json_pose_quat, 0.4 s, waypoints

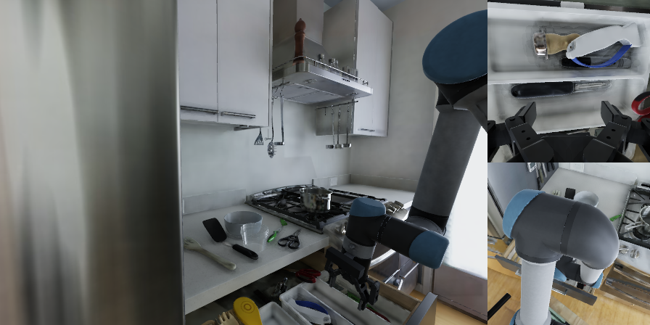R 355 242 -57, 19 2 -98, 95 26 18, 80. Camera -65 718 379, 94 -34 -7, -34 -94 0
{"arm": {"position": [0.355, 0.242, -0.057], "rotation": [0.069, 0.604, 0.791, 0.063], "gripper": 0.080}}

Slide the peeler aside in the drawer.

{"arm": {"position": [0.399, 0.242, -0.088], "rotation": [0.090, 0.602, 0.789, 0.079]}}
